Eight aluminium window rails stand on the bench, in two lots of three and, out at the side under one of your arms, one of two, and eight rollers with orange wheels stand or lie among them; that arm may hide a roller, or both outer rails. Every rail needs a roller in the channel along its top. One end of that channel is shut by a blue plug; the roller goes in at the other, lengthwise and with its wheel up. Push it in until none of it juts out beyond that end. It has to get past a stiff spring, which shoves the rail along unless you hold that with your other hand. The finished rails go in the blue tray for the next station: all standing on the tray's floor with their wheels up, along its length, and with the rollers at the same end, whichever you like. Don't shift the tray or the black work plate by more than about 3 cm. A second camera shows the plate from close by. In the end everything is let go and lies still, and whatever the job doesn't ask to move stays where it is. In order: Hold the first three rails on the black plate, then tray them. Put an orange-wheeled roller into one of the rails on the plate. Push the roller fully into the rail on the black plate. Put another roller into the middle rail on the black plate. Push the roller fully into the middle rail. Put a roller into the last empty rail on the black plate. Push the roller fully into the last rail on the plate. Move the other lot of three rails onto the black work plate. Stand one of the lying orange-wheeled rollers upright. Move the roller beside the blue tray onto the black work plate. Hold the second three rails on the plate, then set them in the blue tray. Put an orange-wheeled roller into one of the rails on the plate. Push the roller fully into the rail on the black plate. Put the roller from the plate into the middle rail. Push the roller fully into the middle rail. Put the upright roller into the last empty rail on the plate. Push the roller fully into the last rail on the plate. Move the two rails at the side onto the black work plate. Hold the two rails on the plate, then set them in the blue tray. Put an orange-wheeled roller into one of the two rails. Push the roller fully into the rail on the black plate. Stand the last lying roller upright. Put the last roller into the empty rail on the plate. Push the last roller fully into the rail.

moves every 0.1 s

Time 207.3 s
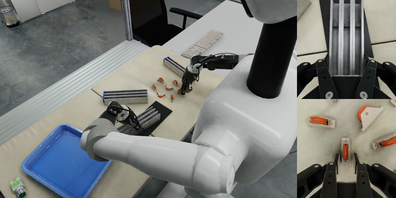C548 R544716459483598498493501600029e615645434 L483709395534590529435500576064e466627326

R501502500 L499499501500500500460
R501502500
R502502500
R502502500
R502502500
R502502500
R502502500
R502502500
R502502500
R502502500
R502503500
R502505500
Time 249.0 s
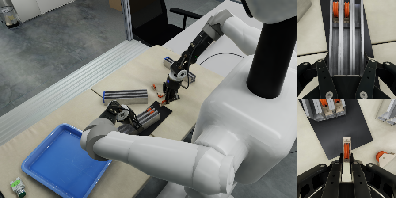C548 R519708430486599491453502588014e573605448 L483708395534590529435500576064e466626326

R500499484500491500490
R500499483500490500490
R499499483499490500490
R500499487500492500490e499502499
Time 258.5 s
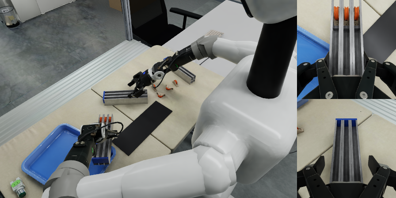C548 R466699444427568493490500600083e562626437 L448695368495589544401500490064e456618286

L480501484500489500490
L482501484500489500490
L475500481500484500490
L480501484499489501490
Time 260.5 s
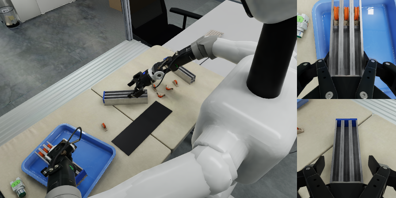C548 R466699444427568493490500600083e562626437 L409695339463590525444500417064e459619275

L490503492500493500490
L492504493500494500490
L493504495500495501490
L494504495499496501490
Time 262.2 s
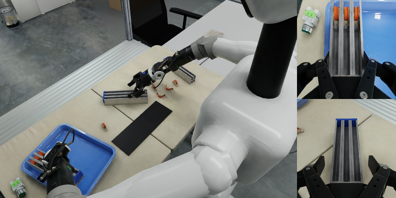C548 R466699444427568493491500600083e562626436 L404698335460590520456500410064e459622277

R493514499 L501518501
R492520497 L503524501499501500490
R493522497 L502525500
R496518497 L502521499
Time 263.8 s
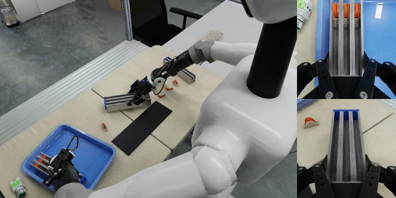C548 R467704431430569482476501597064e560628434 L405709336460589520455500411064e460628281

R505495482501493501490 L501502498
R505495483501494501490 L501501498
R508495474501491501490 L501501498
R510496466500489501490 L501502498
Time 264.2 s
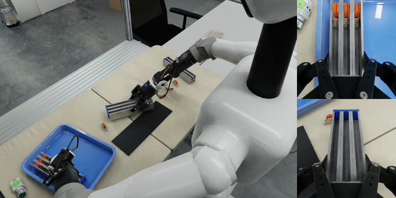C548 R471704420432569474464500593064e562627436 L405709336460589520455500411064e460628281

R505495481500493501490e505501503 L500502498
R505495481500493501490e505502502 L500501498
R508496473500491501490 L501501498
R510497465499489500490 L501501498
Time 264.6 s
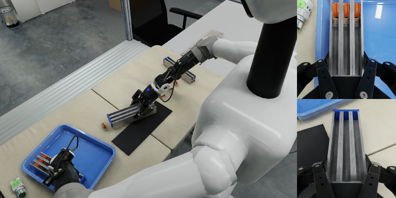C548 R474703411435568466454500589064e563627437 L405709336460589520455500411064e460628281

R506497480500493500490 L501501498
R505496480500493501490 L500501498
R506496474500491501490 L500501498
R506496473500491501490 L500501498
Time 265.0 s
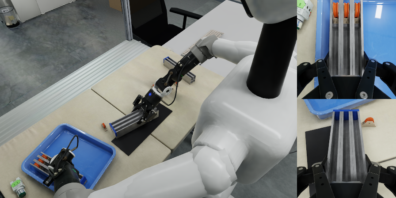C548 R478703399441569458443501582064e563626437 L405709336460589520455500411064e460628281

R503496481500494501490 L500501498
R502499486500495501490 L500501498
R502502488500495501490 L500501498
R502503489500495501490 L500501498
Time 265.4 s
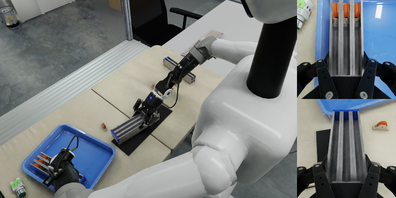C548 R479704393443568454437501578064e562627436 L405709336460589520455499411064e460628281

R501503492500496501490
R501502493
R500501496
R499502498
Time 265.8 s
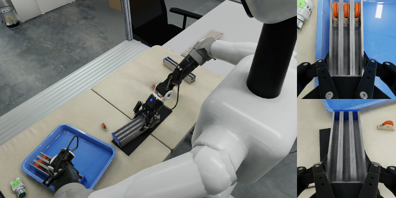C548 R480706391445568452435500576064e561628435 L405709336460589519455499411064e460628281

R499504498500499500490
R499506499
R499504499
hold
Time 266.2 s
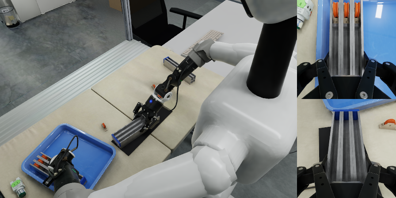C548 R480708391445568452434501576064e560629434 L405709335460589519455499411064e460628281

hold
hold
hold
R500500500500499500515 L501500500500500500514
R500500500500499500515 L501500500500500500507
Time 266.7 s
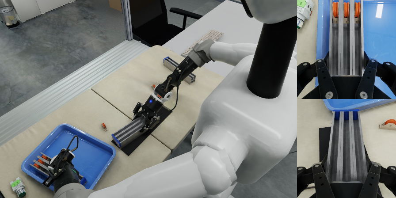C548 R480708391445568451434501575070e560629434 L405709335460590519455499411069e460628281

R500500500500500501512
L501500502
L501500502
L500500502
L500500502
R501485500 L500484502
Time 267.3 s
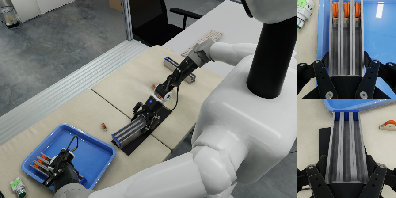C548 R480707390445568451434500575077e560628434 L405709335460590519455499411071e460627280

R500470500501500499500 L500468502
R500462509507497496488 L505465514503505502460
R503463514513494492488 L513471526505509504460
R506477520512495493492 L518486530504509504472
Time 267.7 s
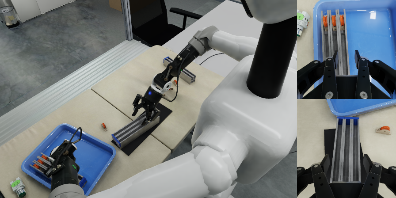C548 R482695393454578457430498571067e560617439 L409698342459588525448501415035e459623277

R508490524510496495500 L517498530503508504491
R512499526510496494500 L520504533503508503500
R506498517507497496500 L515505522502505501500
R506498518506497496500 L515505521502505501500
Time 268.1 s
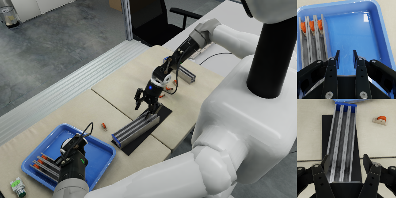C548 R486694400461585464426495567066e560611441 L415698351458585532441502419030e459624280

R510499523508497495500e504493504 L517505527503507503500
R511498527510497495500e505492504 L522506532503508503500
R507498517506498496500 L516505521501505501500
R506498517506497496500 L516505522502506501500e504512509
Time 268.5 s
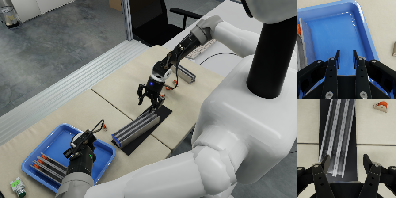C548 R490695409470591472422494563066e561607442 L421699362458582539433501425030e459628285

R509499522508496495500 L517505527503507503500e505514512
R510498526510496494500 L523508531503507502500
R507498518507498496500 L515504521502505501500
R506498518507498497500 L515504521502505501500
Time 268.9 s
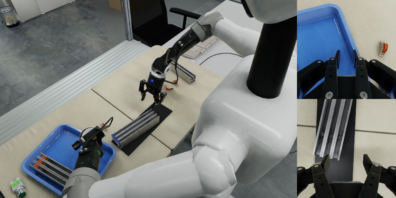C548 R494695417478596481419493558066e561604442 L427701372459579546427502431030e461632290

R510499523508496495500 L517505527502507503500
R511498526509496494500 L522506532503508503500
R506498518507498496500 L515504522502505501500
R507498518507497496500 L516505521502506501500
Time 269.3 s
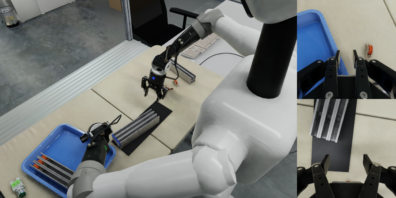C548 R498696424485598490416493554066e561601442 L433703381460576551422501437030e462635295

R511499524509496494500 L518505527502507503500
R511498527510496494500 L521505530502507502500
R512498529511495493500 L519505528503507502500
R514498532513495492500 L516505525503507502500e509511515
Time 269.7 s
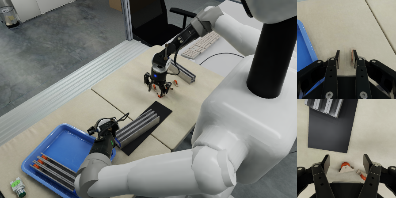C548 R505696436497600505411495546066e560599442 L440705393463572558416500446030e464638303

R510498524510496494500 L513505517501505501500
R510498524509496494500 L508504507
R514498531511495493500 L502501502
R510498525509496495500e491490494
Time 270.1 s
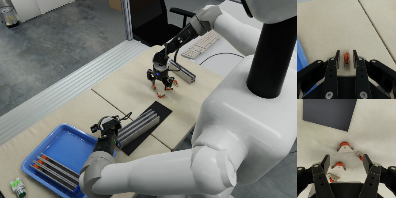C548 R511697447505598519408497540066e558598441 L442706396464571560414500449030e466640305

R506508515509497494500e483497489
R502514512510496494500
R503517507508496494500
R503512505506497496500
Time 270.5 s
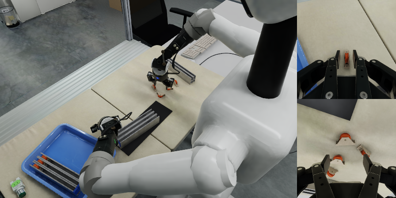C548 R513702452512594532406500535066e552599436 L442706396464572560414500449030e466640305

R501510501504498497500
R500510501504498498500e486504488
R499510500503498498500e485503487
R498506501504498498500
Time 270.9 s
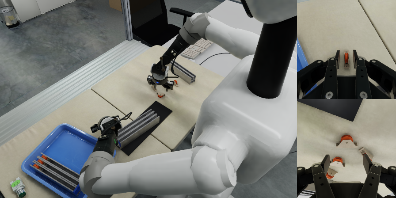C548 R513706452514592537405501532066e548602433 L442706396464572560414500449030e466640305

R498506500503499498500
R500507499502499498500
R499507500503499498500
R499506500
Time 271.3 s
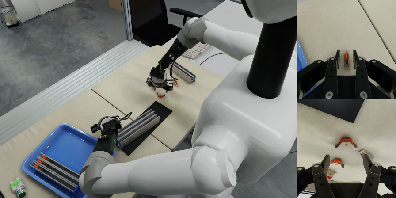C548 R513709452515590541405502531066e546605431 L442706396464572560414500449030e466640305

R500503499
hold
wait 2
R500510501 L500510501
R500520500 L501520501
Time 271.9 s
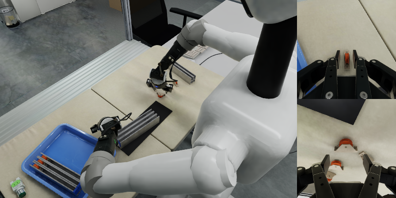C548 R513712453516590541405502531066e546607430 L442708396464571560414500449030e467641306

R500521498 L503521500
R500517498 L502517500
R500509499 L501509500
R500503499 L501503500
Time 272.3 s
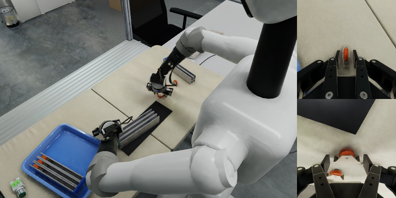C548 R513717452516590541405502531066e545613428 L443714396464572560414500449030e469643308

R499500500500499500476 L500500500501500500478
R499500500500499500476 L500500500501500500478
R500500500500500500486 L500500500500499500487
R500500499500500500493 L499500499500499500494
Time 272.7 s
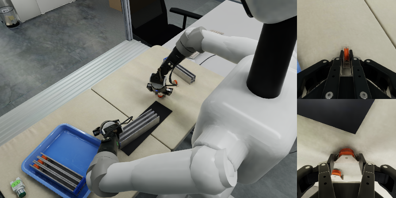C548 R513717452515590541405502531050e546613428 L443714396464571560414500449015e469643308

R500500499500500500493 L500500500500500500494
R500500499500500500493 L500500500500500500494
R499496499499504504490 L500485500500503500490
R499493499498508509490 L500470500500507500490
R499493501498509511490 L501461500501510501490
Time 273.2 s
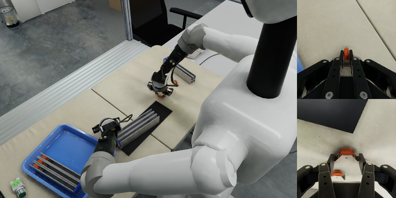C548 R513716452511592539407495537050e548611431 L444707396469572562411500455015e466640305

R500494502498510511490 L506462499501511501490
R500496501498508508490 L506470498500509501490
R500497501498507508490 L516484498500508501490
R499497500498508509490 L529494497501509501490
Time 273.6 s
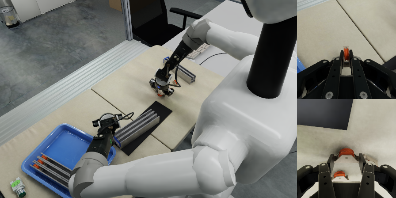C548 R512715452503593536414484548050e553608436 L451697396478571566405500469015e462634300

R500497500498509509490 L534499496500510500490
R499497500498509510490 L534501495500510500490
R500497500498508510490 L535500496500510500490e502506492
R501497499498508509490 L535500496500510500490e503507493
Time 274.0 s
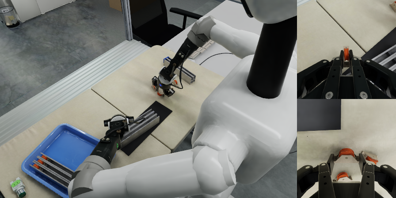C548 R512713453494594534422475558050e557607439 L463697395487571569402499482015e462635298

R501498499498509509490 L536501496500510499490
R501499499498509509490 L536501495500510499490
R502499498497508509490 L536501495500510500490
R502499498497508509490 L536501496500511500490
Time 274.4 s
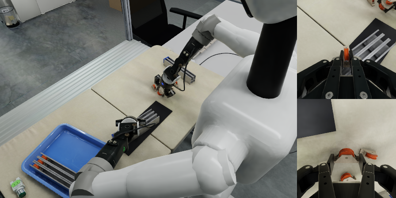C548 R512712453484593532436466568050e563608443 L480698393499571570400499499015e463636297

R502499499498509509490 L536500497500511500490
R502500498498509509490 L536499497500510500490
R502500497498508509490 L536499497500510499490
R502500497498508509490 L536499497500510499490
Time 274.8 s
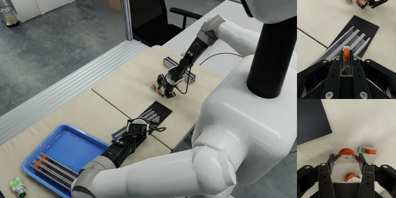C548 R512711453476591533450459576050e568609445 L495698391510572569401500514015e464637299

R502500498497508509490 L537499497500511500490
R502501498497509509490 L537499498500511500490
R502501498498509509490 L537498498501511500490e506508507
R502501497498508509490 L537498498501511500490e506509507
